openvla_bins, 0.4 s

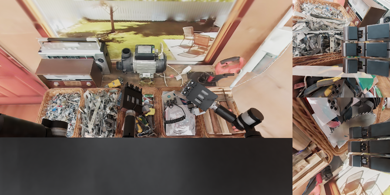R 251 6 852, 16 7 99, 24 96 -10, 18, tips -111 -71 126, -94 -92 121, -70 -110 122, -48 -130 116. L -95 57 804, -45 52 72, -53 -81 25, 0, tips -113 77 120, -79 72 105, -55 89 106, -34 109 100. Base. Head 0 63. Camera 864, 1 -45 -89

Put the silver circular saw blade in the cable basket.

129 129 133 124 132 128 80 128 132 132 119 116 135 119 115 135 119 115 134 129 137 140 128 128 128 0 128 128 128 128 128 128 128 128 128 128 128 128 128 128 128 128 128
